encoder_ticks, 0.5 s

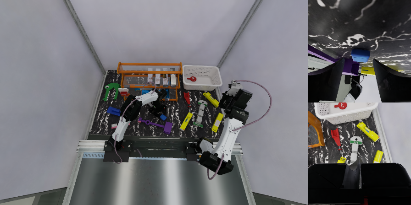R joints -28 55 69 -50 -14 -10, 252 -398 294, 80 -16 -58, -19 -98 -1, 0. L joints -42 131 99 -65 16 -92, 253 -27 27, -26 -14 -96, 77 -63 -12, 68. Camera -152 17 975, 49 2 -87, 3 -100 -1
1726,2678,2839,1475,1889,1939,0,1569,3537,3180,1308,2230,997,68

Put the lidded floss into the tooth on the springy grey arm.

1726,2678,2839,1475,1889,1939,0,1561,3547,3161,1342,2227,988,69
